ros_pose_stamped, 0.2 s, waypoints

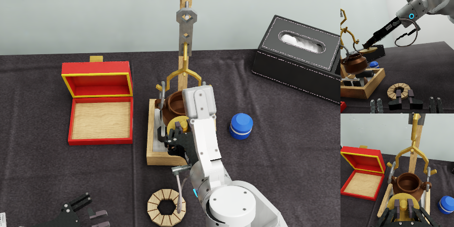R 511 -10 167, 87 23 -44, 25 -97 0, 15. L 358 136 90, 28 -96 3, -95 -28 -14, 13. Camera 89 13 838, 56 0 -83, 1 -100 0
right_pose: {position: {x: 0.5114, y: -0.0100, z: 0.1672}, orientation: {x: -0.842, y: -0.108, z: -0.524, w: 0.070}}
right_gripper: {position: 0.0151}
left_pose: {position: {x: 0.3584, y: 0.1356, z: 0.0896}, orientation: {x: 0.528, y: -0.455, z: 0.602, w: 0.389}}
left_gripper: {position: 0.0131}

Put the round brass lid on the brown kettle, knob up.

right_pose: {position: {x: 0.5114, y: -0.0100, z: 0.1674}, orientation: {x: -0.842, y: -0.108, z: -0.524, w: 0.070}}
right_gripper: {position: 0.0000}
left_pose: {position: {x: 0.3587, y: 0.1358, z: 0.0896}, orientation: {x: 0.528, y: -0.455, z: 0.603, w: 0.389}}
left_gripper: {position: 0.0128}
